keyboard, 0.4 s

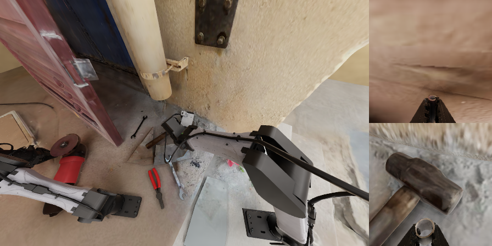R -15 495 338, 12 60 79, 97 11 -23, 13. L -745 530 188, 20 92 34, -83 -3 56, 7. Camera 849, -4 81 58, 100 5 0

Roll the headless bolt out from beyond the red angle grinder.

R> d10 f10 s8 k3 l4 x4 L> f1 x3
